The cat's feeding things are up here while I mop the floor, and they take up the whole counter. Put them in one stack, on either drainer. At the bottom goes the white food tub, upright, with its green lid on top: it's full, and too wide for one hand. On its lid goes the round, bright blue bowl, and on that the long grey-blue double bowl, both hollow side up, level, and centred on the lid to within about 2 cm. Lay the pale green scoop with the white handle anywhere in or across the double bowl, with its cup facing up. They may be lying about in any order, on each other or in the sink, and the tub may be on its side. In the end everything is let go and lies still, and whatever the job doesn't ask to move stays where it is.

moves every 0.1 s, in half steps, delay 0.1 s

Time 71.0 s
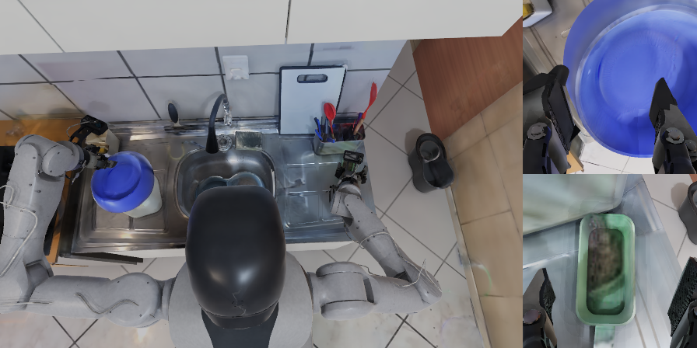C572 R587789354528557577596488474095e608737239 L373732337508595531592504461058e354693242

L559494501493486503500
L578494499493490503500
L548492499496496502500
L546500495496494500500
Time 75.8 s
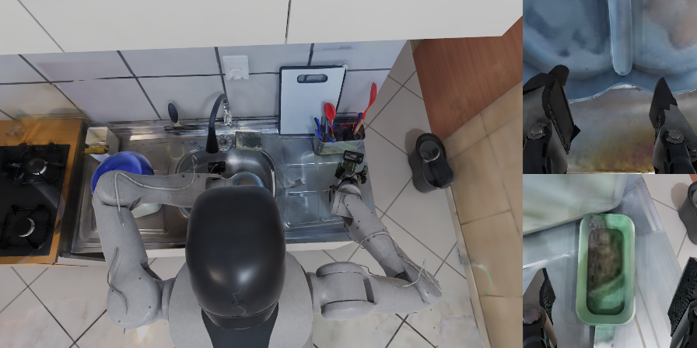C572 R587789354528557577596488474095e608737239 L460809332499597524599498513058e399701300

L506514513502498504500e536488513
L504514509e539480514
L503508512
L501508513502500504500
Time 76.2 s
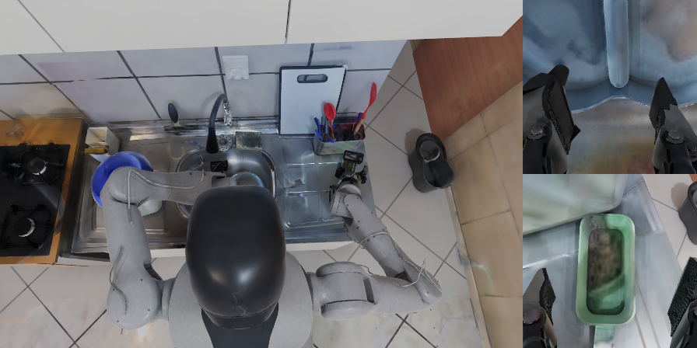C572 R587789354528557577596488474095e608737239 L462812334497597524599500514058e405699302

L504510509e534484509
L504510505e539478509
L498502510
L497498508
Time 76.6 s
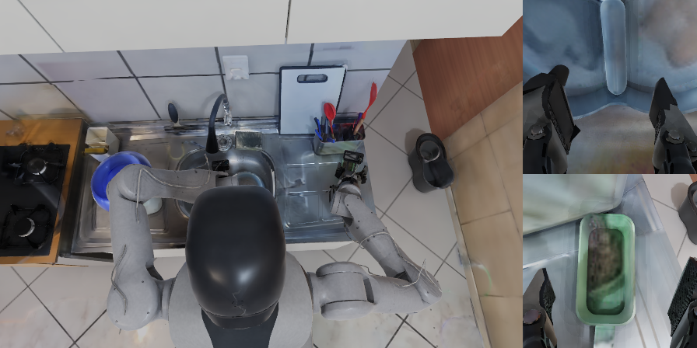C572 R587789354528557577596488474095e608737239 L462813335496597524599501514058e410697304

hold
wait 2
R500520504 L501522506490498498500
R501540508501500497500 L499544513479498496500
R501548506 L495556518480498498500
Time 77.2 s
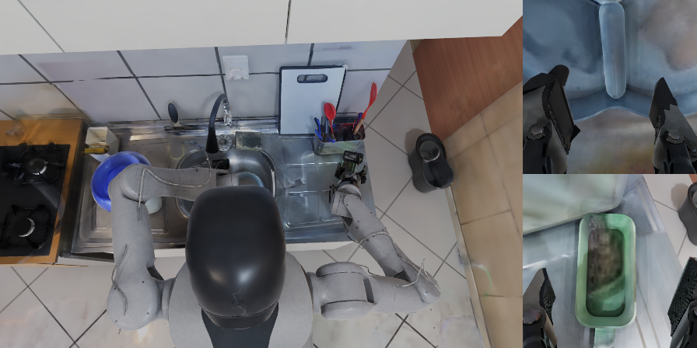C572 R588792355528557577596488474095e607739239 L463816336497598519599500514058e412698304

R498546505e470542491 L495558513487498499500
R499536503e471540489 L497552503494498501500
R499536498 L497544499e524526500
R501526497 L501528497e520514500
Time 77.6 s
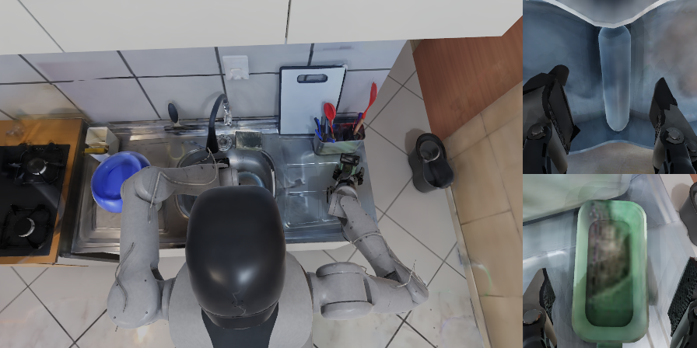C572 R587800356528556577596487474095e603745238 L462826338497599511599501516058e417704304

R499516498 L497516499
R498506501500500500460 L500508500500500500460
R498502501500500500460e491510495 L500504500499500498460
R499500503500500500460e491510495 L502502499499502498460
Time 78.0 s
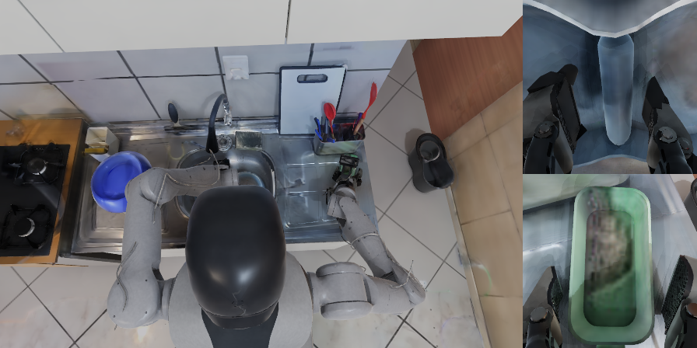C572 R587802356529557577596487474075e601747237 L462829338497599511599501516036e420706304

R500502500500500500460 L499502498498500501474
R502502499500500500460 L497502499498500501479
R500502500500500500460 L497502499500500500479
R499502498 L497502499500500500479
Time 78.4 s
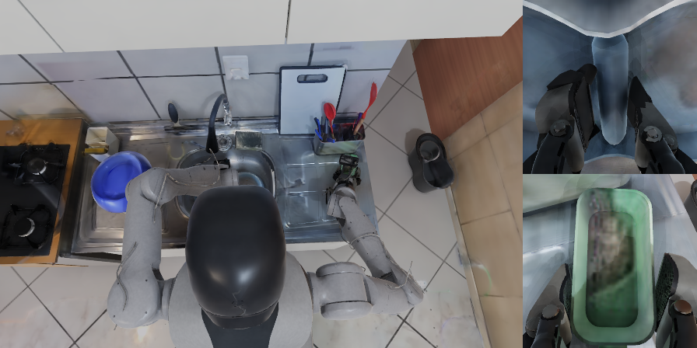C572 R587802356529557577596488474065e600748237 L462829338498599510599501515022e420705305

R500492500 L499474498
R500484500 L499446498
R500480500 L503426497502502499490
R503482501 L508422492503506501490
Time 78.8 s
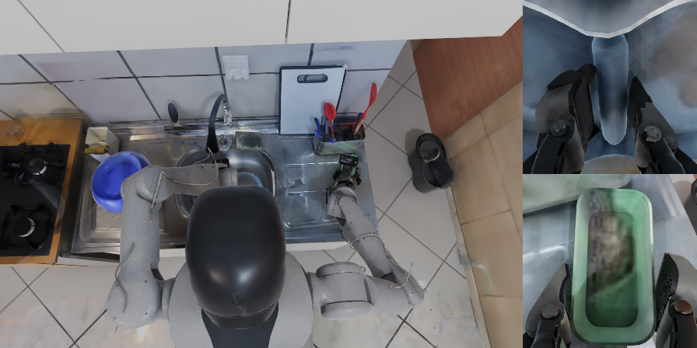C572 R587801356528557577596487474065e601748237 L461823337497600510599501515022e418701305

R502484499e492510491 L507422486502506499490
R503488501e486514488 L508448494
R498490501 L505450487502506499490
R497488499 L508446473501510502490e506442493
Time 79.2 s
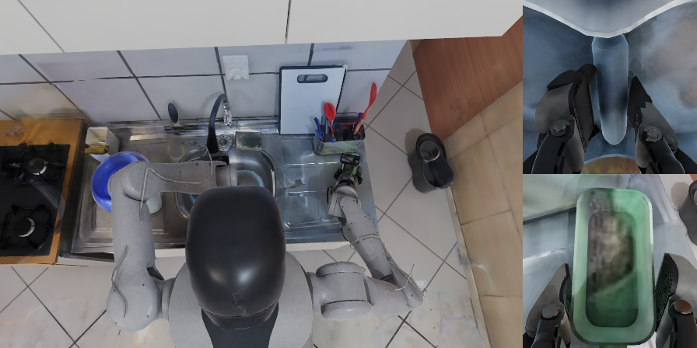C572 R587799356529557577596487474065e600748236 L462811334497599511599501512022e414690304

R497486499500498500490 L510440474503510501490e509434492
R500488500 L505452482503510503490
R500488500e488512488 L504464483501508502490
R498488501e486516487 L504470485500506500490
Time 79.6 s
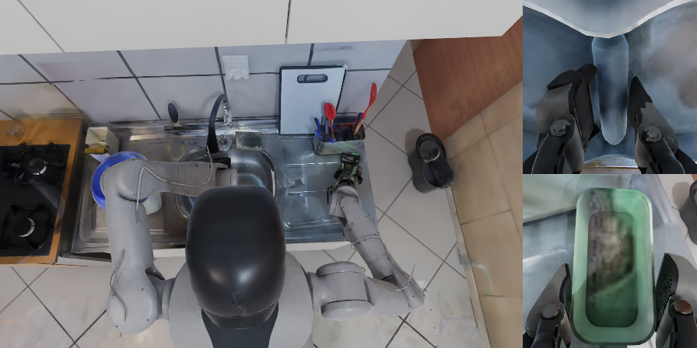C572 R587797355528557577596487475065e600748235 L463802329497599512600503505022e415681303

R497492499 L507474486e514464492
R498494501501498502490 L506478489500504500490e521464493
R500494500 L502482495502506504490
R500494500 L502486495
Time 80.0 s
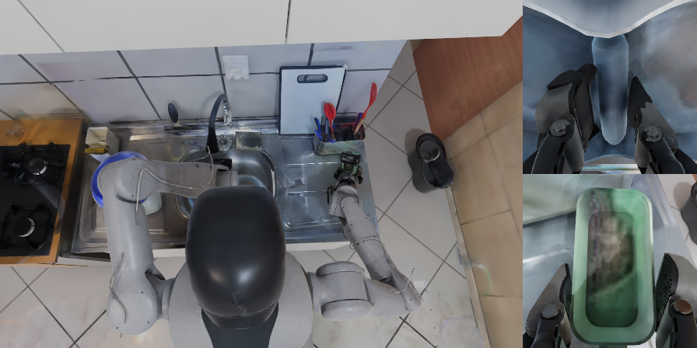C572 R587796355527558577596488475065e599749234 L464797327497599512600503502022e416675302

R500492500e488510492 L503488492
R501492502e487512490 L503488492500504500490
R500494500 L504486494e517474493
R498496501 L505488496e521474493
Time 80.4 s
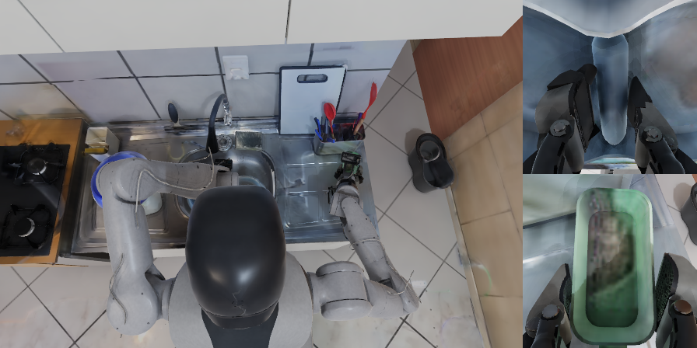C572 R587795355527557577596488476065e598750233 L464795325497599512600503501022e417673301

L500494500
hold
hold
hold
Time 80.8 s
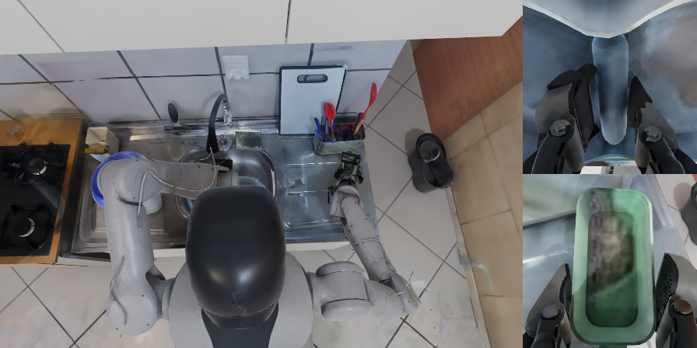C572 R587795355527557577596488476065e598750232 L464794325496599512600504500022e419670300

hold
R479500492503488501490
R456500484503476503490
R441506473500468504490
R435504471500466504490
R461502480501478502490
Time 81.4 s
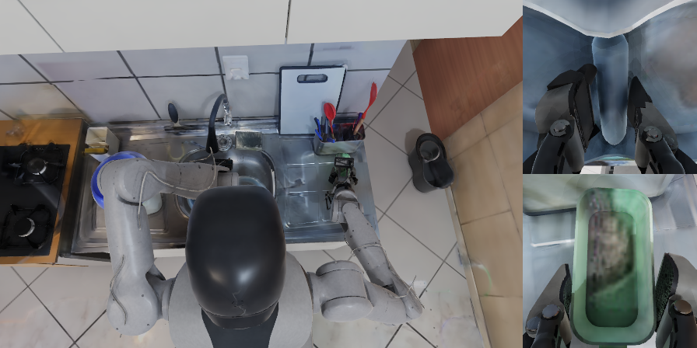C572 R577794352511556582599491493065e599748228 L464794325497599512600504500022e419669300

R463500481501480502490 L504474485e505470487
R449496483501472502490 L508448468497500497490e499450477
R454496485501476502490 L506452473
R462494488501480502490 L505448481
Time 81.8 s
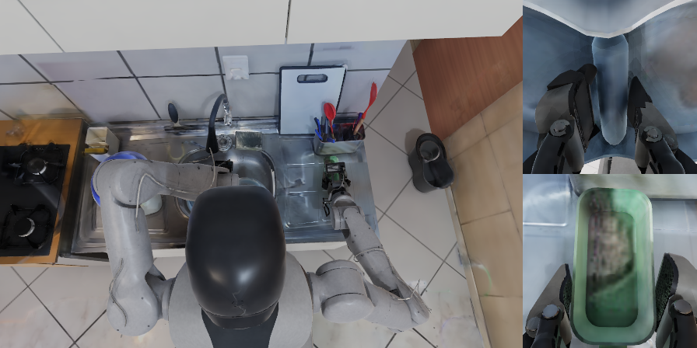C572 R567794349496556583599492510065e601744225 L465789321497599511600503500022e419664297

R458492488501478502490 L501438478498502501490
R453490488501476502490 L504426479
R470494491501484502490 L503448486499502498490
R469490494501484502490 L497448493
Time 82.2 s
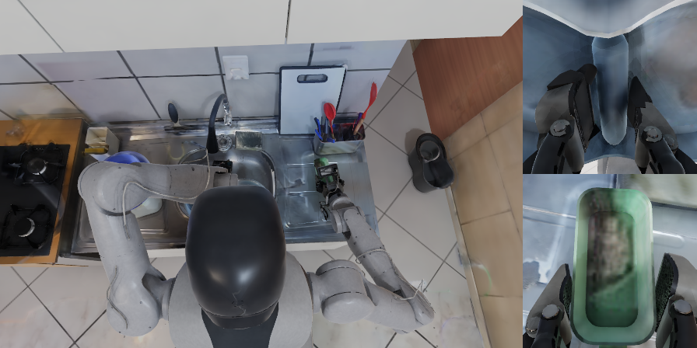C572 R559792347483555581597494525065e603742225 L466777317498600509600503499022e417655292

R457484492499478503490 L488438497498502501490e496446456
R449480494499476503490 L486424502501504502490e498438446
R468484496500484500490e503498507 L487446506
R464482498500484500490 L482450508501502502490
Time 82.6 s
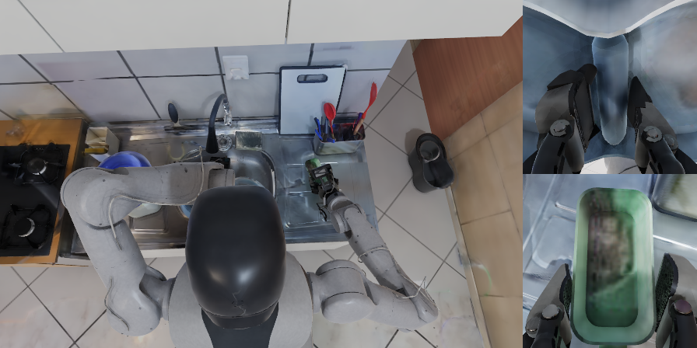C572 R551790345471555578592495538065e605740227 L464765315498600508600503497022e415646284

R454476498501480502490 L474442509499504503490
R443468499502476504490 L469430518
R462480499501482502490 L480452513502502499490
R461476500500482500490 L474456516503502501490e490476463
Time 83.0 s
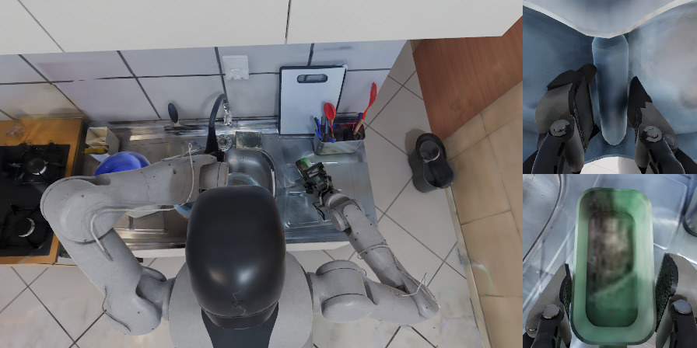C572 R542785345459555573586497550065e606740230 L460754317497600507600504494022e411640276

R450470500498478501490 L461450517501504502490e486474458
R438458503501476502490 L452438525503504501490
R459468505501484502490 L467456519
R442456503501480502490 L450452521503502501490
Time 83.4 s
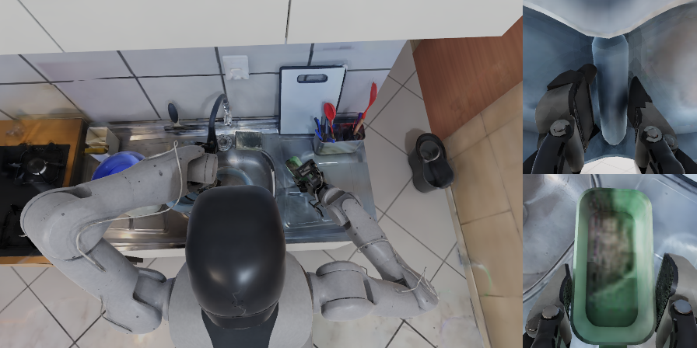C572 R532780344449555566578498562065e606740236 L453745319496600507599505491022e408636269

R420442502498470501490 L424438526501506502490
R416434508501472502490 L418440533
R433440512503480501490 L428456525504500500490e449506468
R438448507501482502490 L434466518503502501490e449510474
